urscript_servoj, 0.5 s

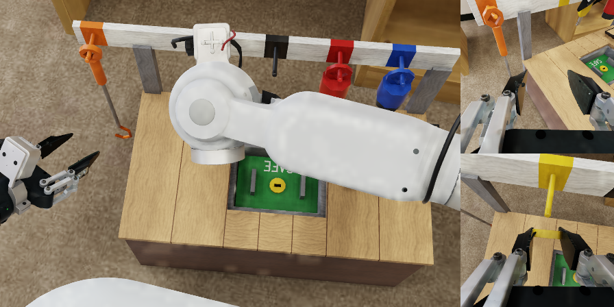R joints 21 79 -63 96 131 -16 74, 526 122 393, 54 15 -83, 27 -96 0, 32. L joints 137 -26 -69 -128 -59 0 -1, 381 287 391, 79 -36 -50, -41 -91 0, 51. Camera 90 -6 1184, 38 9 -92, 22 -97 0
servoj([0.3702, 1.3718, -1.0971, 1.6688, 2.2804, -0.2782, 1.2881]) # right
rq_move(172) # right
servoj([2.3904, -0.4465, -1.2048, -2.2399, -1.0252, -0.0021, -0.0216]) # left
rq_move(122) # left

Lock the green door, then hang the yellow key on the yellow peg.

servoj([0.4452, 1.4092, -1.1004, 1.5485, 2.4689, -0.3860, 1.2595]) # right
rq_move(255) # right
rq_move(120) # left
